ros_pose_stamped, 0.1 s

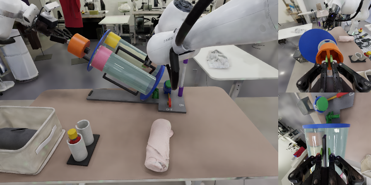R 618 -67 251, 54 31 -79, -83 36 -42, 23. L 645 269 350, -11 -85 -51, -99 12 2, 11. Camera -94 -39 568, 82 1 -57, 0 -100 -2
right_pose: {position: {x: 0.6181, y: -0.0669, z: 0.2510}, orientation: {x: -0.563, y: 0.759, z: -0.039, w: 0.325}}
right_gripper: {position: 0.0227}
left_pose: {position: {x: 0.6447, y: 0.2695, z: 0.3495}, orientation: {x: 0.580, y: -0.648, z: 0.321, w: 0.374}}
left_gripper: {position: 0.0107}

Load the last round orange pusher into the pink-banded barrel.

right_pose: {position: {x: 0.6171, y: -0.0662, z: 0.2501}, orientation: {x: -0.562, y: 0.758, z: -0.041, w: 0.328}}
right_gripper: {position: 0.0002}
left_pose: {position: {x: 0.6447, y: 0.2695, z: 0.3495}, orientation: {x: 0.580, y: -0.649, z: 0.321, w: 0.374}}
left_gripper: {position: 0.0005}
